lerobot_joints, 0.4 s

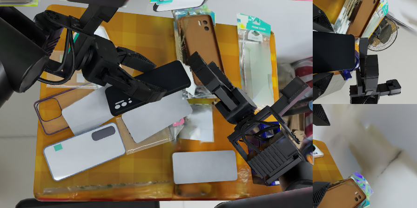R joints 24 -44 18 -134 -79 -1 -19, 409 -116 151, 84 44 -31, 6 -65 -76, 100. L joints -31 35 -38 -103 47 55 -54, 356 -34 136, -21 -91 -35, -80 -5 60, 78. Camera 154 194 903, 19 -27 -94, -6 -96 27
{"right_j1.pos": 23.7, "right_j2.pos": -43.7, "right_j3.pos": 18.0, "right_j4.pos": -133.7, "right_j5.pos": -79.3, "right_j6.pos": -1.4, "right_j7.pos": -19.0, "right_grip.pos": 97, "left_j1.pos": -31.1, "left_j2.pos": 34.9, "left_j3.pos": -37.7, "left_j4.pos": -102.8, "left_j5.pos": 47.2, "left_j6.pos": 54.7, "left_j7.pos": -53.9, "left_grip.pos": 76}

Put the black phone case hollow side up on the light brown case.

{"right_j1.pos": 28.9, "right_j2.pos": -37.4, "right_j3.pos": 19.1, "right_j4.pos": -132.7, "right_j5.pos": -83.2, "right_j6.pos": -6.7, "right_j7.pos": -9.4, "right_grip.pos": 97, "left_j1.pos": -23.9, "left_j2.pos": 29.5, "left_j3.pos": -24.1, "left_j4.pos": -100.9, "left_j5.pos": 59.6, "left_j6.pos": 64.7, "left_j7.pos": -41.6, "left_grip.pos": 65}
